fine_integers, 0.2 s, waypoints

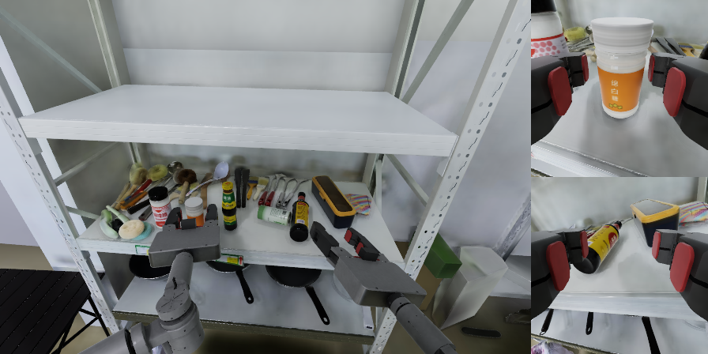R 742 -218 72, 96 21 -20, 15 -94 -31, 106. L 853 249 59, 95 17 -25, 16 -99 -5, 106. Base. Camera 130 0 623, 87 0 -50, 0 -100 1
74151,-21813,7203,-21934,1165,-17344,10600,85293,24870,5917,-23759,-1507,-18339,10600,0,0,0

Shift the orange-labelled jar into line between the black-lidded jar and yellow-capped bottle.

74152,-21829,7176,-21939,1169,-17339,10600,85292,24851,5892,-23752,-1496,-18332,10599,0,1,3
